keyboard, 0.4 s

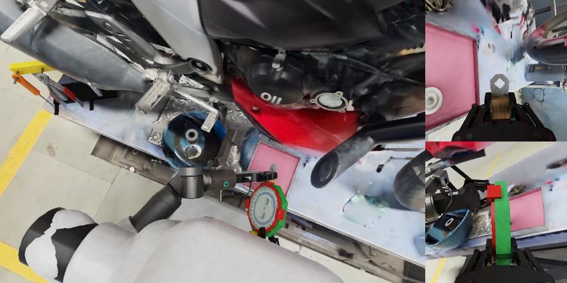R 155 784 -21, 5 17 98, 86 50 -13, 24. L 176 779 143, 89 44 14, 46 -85 -26, 24. Camera 904, 0 95 30, 100 0 0

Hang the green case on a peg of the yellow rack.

R> f1 z14 L> r1 w1 x24
